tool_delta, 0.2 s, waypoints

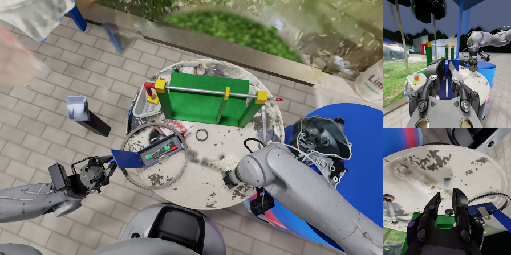R 132 747 44, -16 99 -7, -89 -17 -42, 27. L -223 623 83, 77 -49 42, 47 0 -88, 6. Camera 805, 0 96 28, 100 0 0

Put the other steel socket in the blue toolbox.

R501500501500500500501 L500500500500500500494
